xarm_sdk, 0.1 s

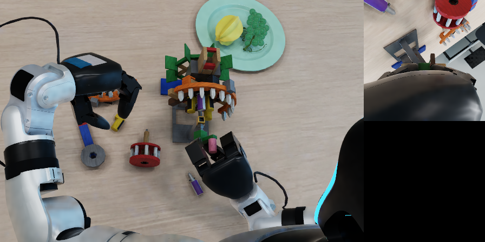R 251 34 97, 81 32 -50, 3 82 57, 18, tips -33 73 132, -33 96 125, -59 42 53. L 257 206 183, -50 -37 -78, 59 -81 0, 21, tips 24 69 118, 25 98 120, 54 44 49. Camera 6 210 728, 41 -20 -89, -6 -98 19
right.set_servo_cartesian([250.9, 34.0, 97.1, 131.0, 40.8, 141.2])
right.set_gripper_position(158)
right.move_thumb(-32.9, 73.0, 131.7)
right.move_index(-33.5, 96.4, 124.6)
right.move_middle(-59.2, 42.2, 53.2)
left.set_servo_cartesian([256.5, 206.2, 183.4, -179.9, 38.7, 36.4])
left.set_gripper_position(184)
left.move_thumb(24.5, 69.4, 117.8)
left.move_index(24.7, 97.8, 119.8)
left.move_middle(54.4, 44.3, 48.7)

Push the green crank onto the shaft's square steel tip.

right.set_servo_cartesian([261.4, 33.1, 97.3, 131.5, 40.4, 141.0])
right.set_gripper_position(0)
right.move_thumb(-33.0, 72.4, 131.9)
right.move_index(-33.6, 96.9, 124.7)
left.set_servo_cartesian([256.3, 206.2, 183.3, -179.9, 38.7, 36.4])
left.set_gripper_position(234)
left.move_thumb(24.3, 70.2, 117.6)
left.move_index(24.4, 97.1, 119.5)
